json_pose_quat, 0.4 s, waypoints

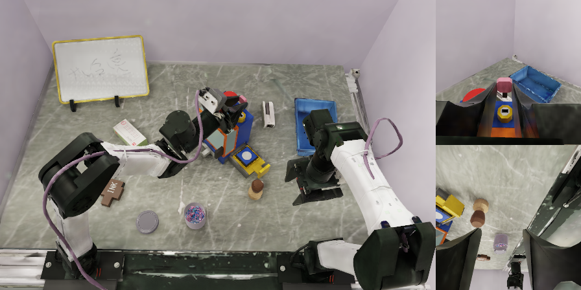R 171 -244 147, -2 -2 -100, -98 -21 2, 63. L 372 -93 256, 64 -73 26, -75 -66 0, 21. Camera -175 -14 938, 52 -3 -86, 1 -100 4
{"right": {"position": [0.171, -0.244, 0.147], "rotation": [0.013, 0.777, -0.629, 0.000], "gripper": 0.063}, "left": {"position": [0.372, -0.093, 0.256], "rotation": [0.329, 0.555, -0.250, 0.722], "gripper": 0.021}}

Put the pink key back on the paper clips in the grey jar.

{"right": {"position": [0.170, -0.244, 0.146], "rotation": [0.014, 0.777, -0.629, -0.001], "gripper": 0.064}, "left": {"position": [0.335, -0.062, 0.258], "rotation": [0.323, 0.582, -0.266, 0.697], "gripper": 0.010}}
